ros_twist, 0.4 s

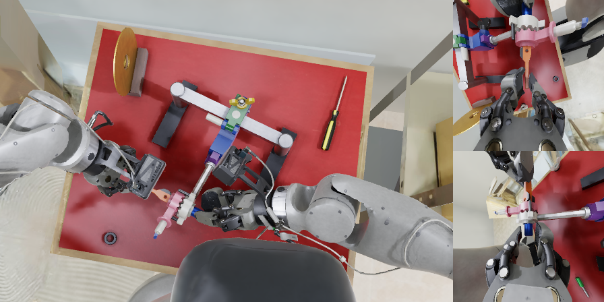R 246 79 172, -12 89 -44, 69 -25 -68, 27. L 280 200 173, -17 -54 -82, -94 34 -3, 7. Camera 179 26 1255, 16 2 -99, 13 -99 0

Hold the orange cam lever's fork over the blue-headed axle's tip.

right_twist: {linear: {x: 0.001, y: -0.024, z: 0.013}, angular: {x: 0.00, y: 0.00, z: 0.00}}
right_gripper: {position: 0.030}
left_twist: {linear: {x: 0.000, y: 0.000, z: 0.000}, angular: {x: 0.00, y: 0.00, z: 0.00}}
left_gripper: {position: 0.000}
